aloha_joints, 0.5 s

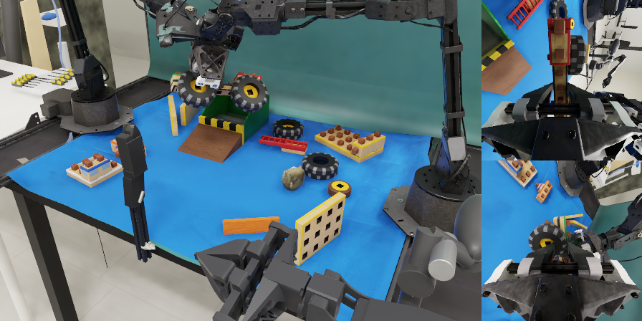R joints 14 16 -11 -32 57 -15, -37 71 243, 32 59 -75, 66 43 62, 25. L joints 21 -6 32 -57 45 -3, 24 60 189, -39 -66 -65, -33 -56 76, 31. Camera -777 -448 546, 75 42 -51, 49 -87 0
[0.362, -0.109, 0.557, -1.001, 0.778, -0.055, 0.51, 0.248, 0.274, -0.196, -0.562, 0.995, -0.253, 0.41]

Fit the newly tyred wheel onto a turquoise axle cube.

[0.364, -0.108, 0.556, -1.006, 0.780, -0.054, 0.00, 0.236, 0.296, -0.197, -0.567, 0.970, -0.247, 0.00]
